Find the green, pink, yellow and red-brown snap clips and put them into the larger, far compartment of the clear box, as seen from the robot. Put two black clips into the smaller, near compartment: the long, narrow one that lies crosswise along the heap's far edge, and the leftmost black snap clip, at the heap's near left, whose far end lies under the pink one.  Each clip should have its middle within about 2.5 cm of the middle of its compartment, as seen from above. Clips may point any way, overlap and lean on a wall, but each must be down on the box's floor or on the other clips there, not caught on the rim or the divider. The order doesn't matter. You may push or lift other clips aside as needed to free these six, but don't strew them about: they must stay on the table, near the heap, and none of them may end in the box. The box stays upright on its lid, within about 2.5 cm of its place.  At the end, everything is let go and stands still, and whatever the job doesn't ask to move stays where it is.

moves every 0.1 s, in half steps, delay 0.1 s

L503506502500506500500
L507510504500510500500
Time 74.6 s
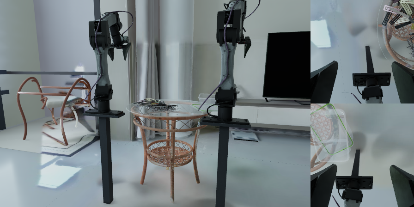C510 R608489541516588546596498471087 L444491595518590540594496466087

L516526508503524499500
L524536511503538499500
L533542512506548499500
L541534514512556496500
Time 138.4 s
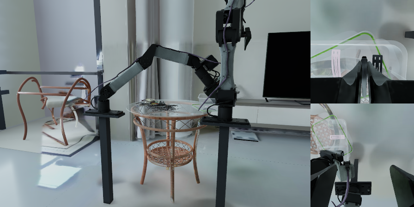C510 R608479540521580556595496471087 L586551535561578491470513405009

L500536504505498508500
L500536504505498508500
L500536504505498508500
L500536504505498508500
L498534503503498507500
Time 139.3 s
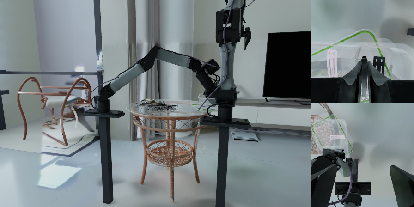C510 R608479540521580556595496471087 L586556535559580494471514405009

hold
hold
hold
L499500502498500499514
L500500500498500499507
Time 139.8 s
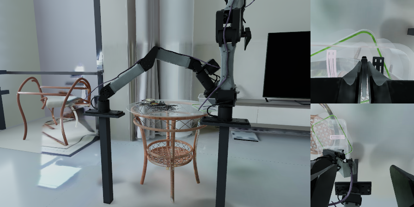C510 R608479540521580556595496471087 L586556535559580494471514405011

hold
hold
hold
hold
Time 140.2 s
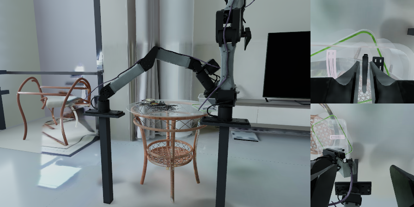C510 R608479540521580556595496471087 L586556535559580494471514405016

hold
L502486501
L503470502499500494500
L506438502500500488500
L507410500501500484500
L508400498500500481500
L508374503501500477500
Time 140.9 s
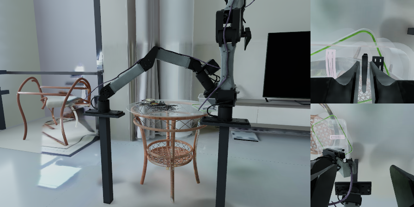C510 R608479540521580556595496471087 L586554535560580494471515405016

L505356508503500473500
L503366507502500475500
L492382528503500481500
L481402552504500483500
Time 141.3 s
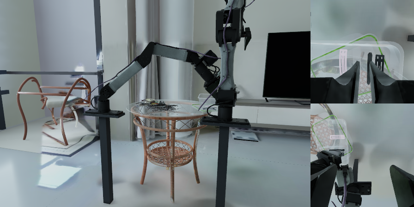C510 R608479540521580556595496471087 L587540535567574495473518405016

L480426554502500489500
L472438570504500493500
L469442573504502493500
L461444575506506494500
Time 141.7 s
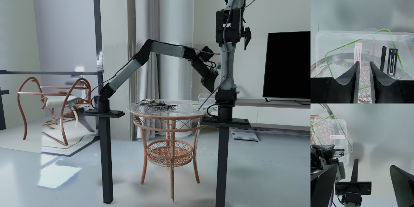C510 R608479540521580556595496471087 L584537546567574499477520405016

L467444550504506493500
L466442552504506493500
L465444551504508493500
L457446563503508495500
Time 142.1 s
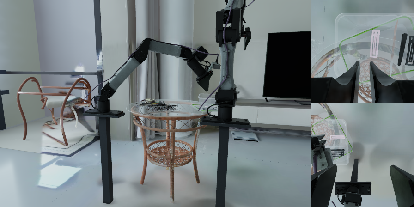C510 R608479540521580556595496471087 L579536556567575500477521405016

L466446549502506494500
L454444549502502494500
L443444540500500496500
L436442540500498496500
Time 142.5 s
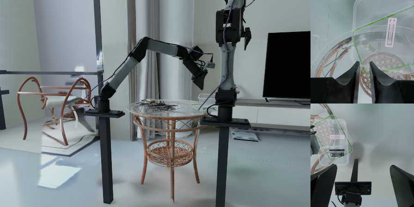C510 R608479540521580556595496471087 L572535566565576502479521404016

R498502511498498499500 L429430535500492493500
R494504520498494499500 L420428532498484492500
R493506529497492501500 L414426526497480491500
R486512551497488501500 L418424523495476490500
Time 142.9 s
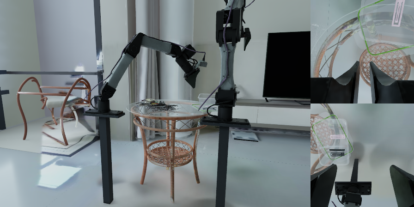C510 R607480542519581555596496473087 L559531571563577505485519403016

R480512568498484499500 L419424526498470489500
R474512581501480498500 L417430529497466491500
R486500565505488496500 L438442522498474492500
R484500568507488497500 L437444524498474492500
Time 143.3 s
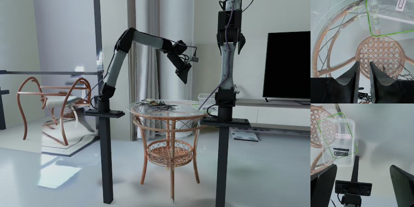C510 R602485551511584552599497484087 L548524574564576511498516401016

R477500573507486497500 L428450523499472494500
R466506585507482497500 L411452523497468498500
R475506572507488497500 L427450522498472496500
R472510570507488497460 L422450521498472496540
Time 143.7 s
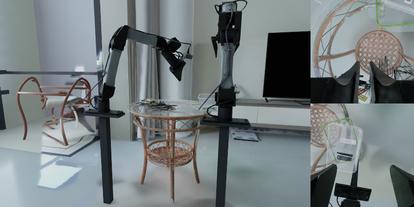C510 R596488560505585552600498494087 L539520577563575518511514402016

R466508571507488497460 L417456518496470500540
R455512580507484497460 L402460520494468501529
R465510568506488499479 L418462516497472501506
R463512564506490499486 L415462514496472500500
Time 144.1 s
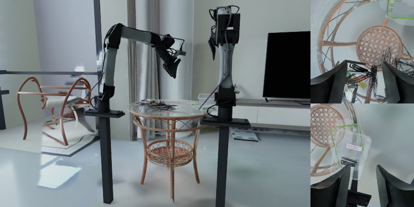C510 R589492568500586551600498503031 L529516581561575524524512404059

R459512564506488499500 L413462513494472501500
R444516571507484497500 L399464516493468503500
R456514560506488499500 L416466512496472502500
R456518557506490499500 L414468508495472504500
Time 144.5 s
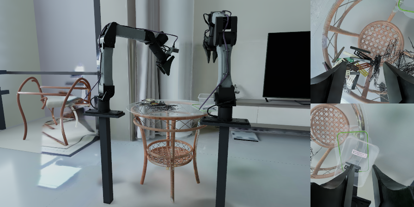C510 R581496576495587549599499512028 L518512584558576530536509407059

R450516558506490499500 L411468509493472503500
R437520564506486499500 L397468512492468505500
R448516555506488499500 L414470508494474501500
R450522551504490498500 L414468504494474501500
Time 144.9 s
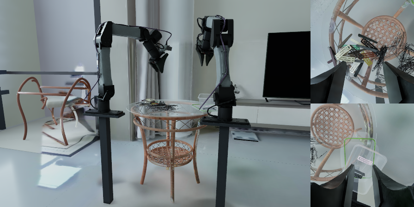C510 R572501582490588547598499521028 L507508588553577535548507413059

R447522549506490499500 L410470503493474503500
R434526555506488499500 L397470508492470505500
R444522547506490499500 L417470503493474503500
R443524544506490499500 L419464500494476501500
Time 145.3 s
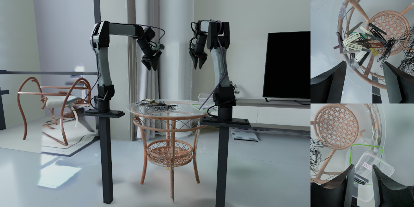C510 R563506586487588545596500529028 L495506591547579539559504420059

R442524541507490497500 L416458501497474501500
R430530545507488497500 L405448507498470499500
R441524540504490498500 L424446503499476497500
R442528539504492498500 L425444502499476497500
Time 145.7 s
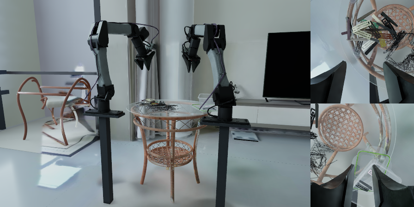C510 R552511589483589543593500536028 L484504594540581542570503428059

R439528535504492498500 L422448499498476499500
R429534533504488498500 L408448502497472498500
R438528529504490498500 L425452494497478498500
R438532526504490498500 L426452493497480498500
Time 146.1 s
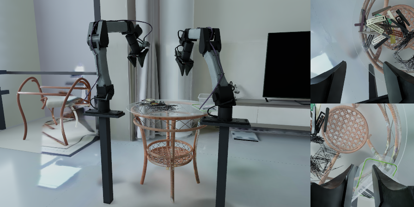C510 R542516592481590540590500543028 L472500598533583546579502439059

R438534526504492498500 L426452490497480498500
R426536526506490499500 L413452494495474497500
R437530524506492499500 L434460491497482498500
R435534520504490498500 L441466488495484497500
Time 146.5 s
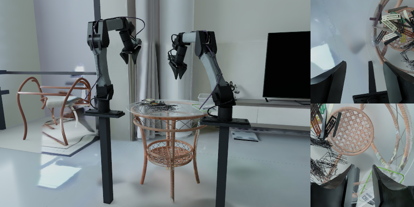C510 R532522592478590537587500550028 L459495601526583550588502452059

R435534520506492499500 L442468491492486497500
R426540519506490499500 L428466497492482497500
R438536515504492498500 L446472496492488497500
R436538511504492498500 L464482489491494499500
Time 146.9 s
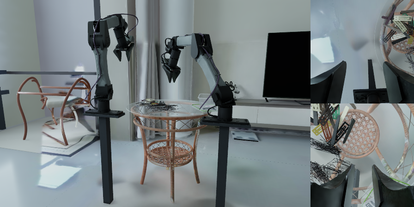C510 R522528592476591535583501556028 L449491603520583552593500463059

R434540510504492498500 L476486485491498499500
R425544509504490498500 L477484488494498498500
R437536509504492498500 L480484487
R437540505504492498500 L490486486
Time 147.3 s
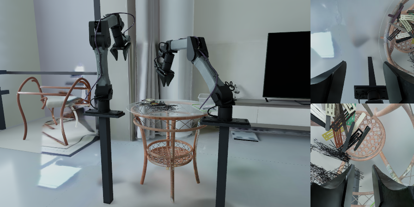C510 R512534590474591532579501562028 L445490603518585550594500467059

R440542501504492498500 L499488487
R437544502504492498500 L503490488
R443542504504492498500 L503488488
R456544505 L503488488
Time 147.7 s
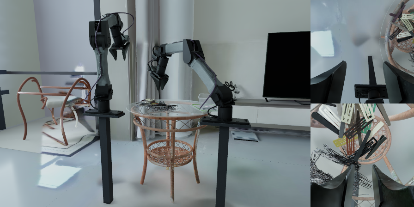C510 R503540588473592529575501566028 L444490603518585550594500467059

R468540508504498498500 L503488488
R477538509 L501490491
R482546505500500496500 L500494493
R484550502 L499498494
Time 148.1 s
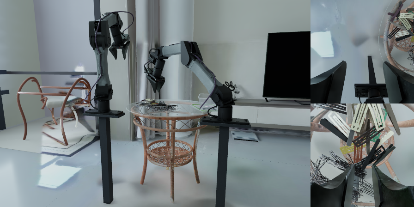C510 R499542588472591530573500568028 L445489602519585549594499465059

R487548501497500493500
R492548502497502493500
R493546503497502493500
R495542504
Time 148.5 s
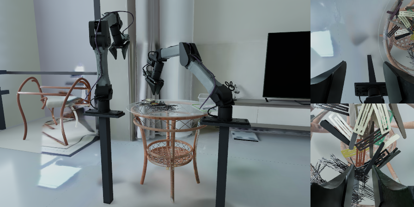C510 R498546588472592528573501569028 L445489601520585548594498465059

R497538505
R498534503
R498532503
R498528503
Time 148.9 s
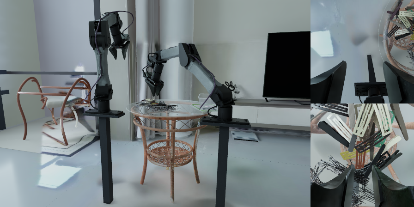C510 R498548588473592528573501569028 L445489601520585548594498465059

R498524503
R499526502
R499526502
R498524499
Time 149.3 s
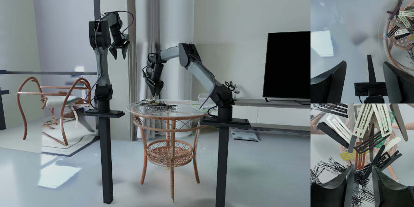C510 R498548588473592529573500568028 L445489601520585548594498465059

R500520500
R500510500
hold
hold
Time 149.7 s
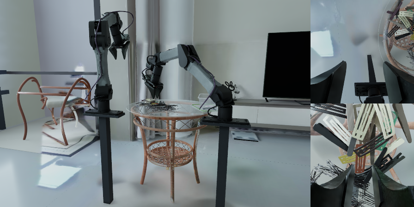C510 R498551588475593528573499568028 L445489601520585548594498465059

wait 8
R500510496497498498500
R500524488493498496500
R501534487492498495500
R501538484490498493500
R501536484492498495500
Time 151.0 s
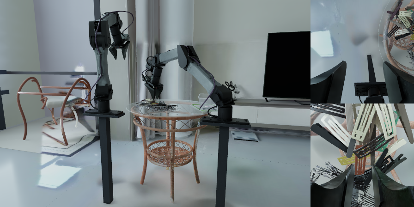C510 R498554587476593527573499568028 L445489601520585548594498465059

R503532485492498495500
R504528486493498496500
R503524488493498496500
R505526489493498496500
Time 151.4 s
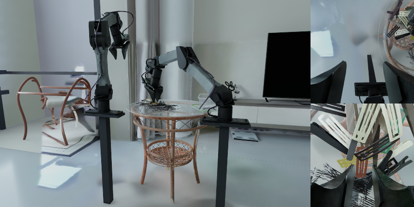C510 R498557586477594525573500568028 L445489601520585548594498465059

R504526491493498496500
R502524489493498496500
R502524489495498497500
R503516492
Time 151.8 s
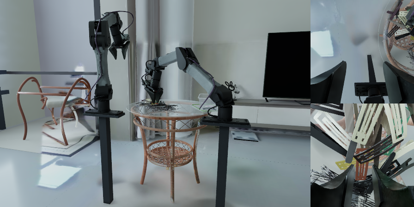C510 R498560586479595523573500568028 L445489601520585548594498465059

R500510493
R500510493
R502510494
R500510493
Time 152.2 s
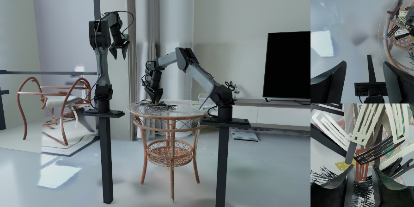C510 R498560586479595523573500568028 L445489601520585548594498465059

R502510494
R502508494
R502508494
R502508494
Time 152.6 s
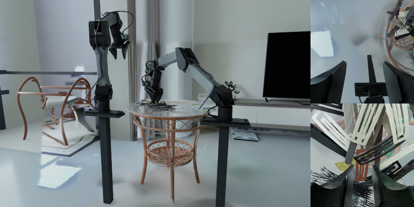C510 R498560586479595523573500568028 L445489601520585549594498465059

R502508494
R502508494
R502508494
R502508494
R502508494497500498480
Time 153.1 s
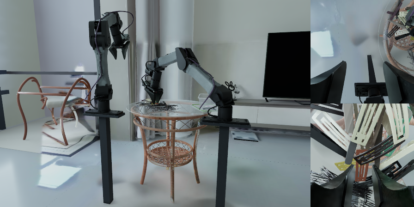C510 R498560586479595523573500568028 L445489601520585549594498465059

R502508494497500498480
R505508496497500498488
R508508498497500498491
R508508498497502498491
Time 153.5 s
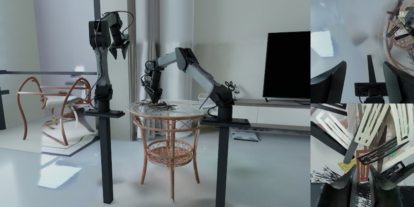C510 R497560585478595522572501569019 L445489601520585549594498465059

R508508498497502498491
R506502499
R504496498498500499490
R502486497500500500490
R500474496502500501490
R505470489503500502490
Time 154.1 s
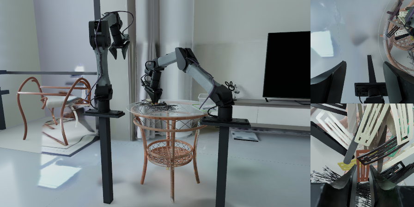C510 R497560585478595522572501569019 L445489601520585549594498465059

R508464484
R514456475505500503490
R512446474508500505490
R509424479512500510490
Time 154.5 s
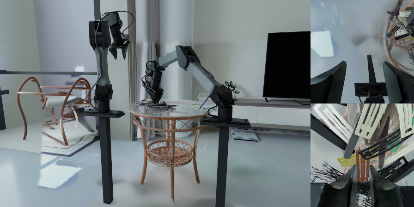C510 R500560582479595521573501569019 L445489601520585549594498465059

R501402487519500515490
R492388502522500517490
R484378514527500520490
R476384523527500520490
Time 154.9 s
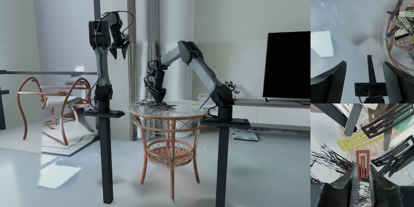C510 R503558577480596520573501569019 L445489601520585549594498465059

R480400520524500518490
R481414519521500516490
R482422517519500515490
R482420517519500515490
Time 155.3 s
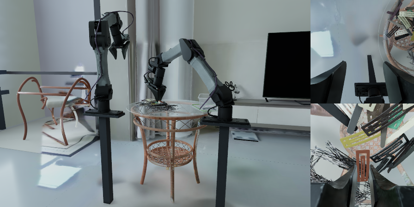C510 R503555578478595523573500569019 L445489601520585549594498465059

R482420517519500515490
R483424515517500514490
R485438512514500511490
R490460508510502507490
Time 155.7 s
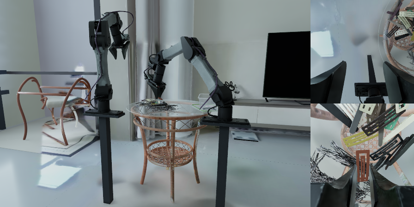C510 R501547579473592528572499569019 L445489601520585549594498465059

R494482506
R497496505
R500500504
R500500504
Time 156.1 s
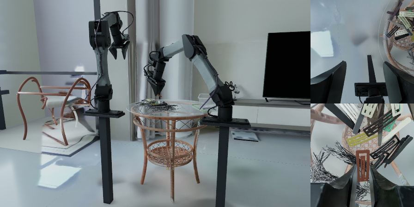C510 R501545579472591530573499569019 L445489601520585549594498465059

R500500504
hold
hold
hold
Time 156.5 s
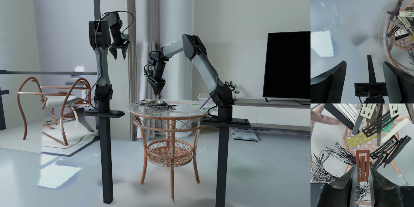C510 R501545580472591531573499568019 L445489601520585549594498465059

R500506500
R500506500
R500506500
R513498499498496499490
R525492497498494499490
R551482495498490496490
R572470487499484494490
R582466484497484493490
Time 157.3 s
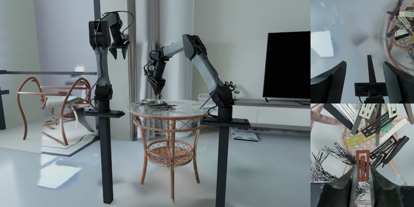C510 R503544580473591532571497570019 L445489601520585549594498465059

R592466476494480494490
R592474464490476493490
R597488449485474493490
R601494444483472494490
